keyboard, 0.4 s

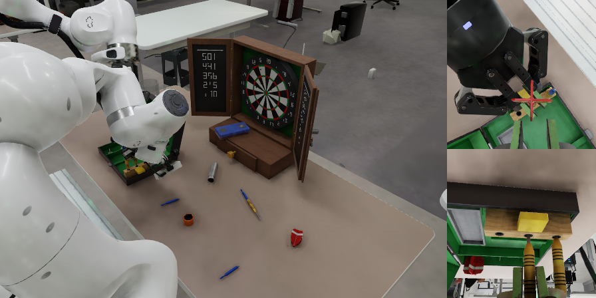R -269 629 859, -48 75 46, -66 3 -75, 10. L -277 535 892, 7 85 -53, -99 0 -14, 25. Camera 720, 0 58 82, 100 0 0

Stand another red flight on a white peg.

R> f5 s1 x10 L> d1 f8 s6 x1
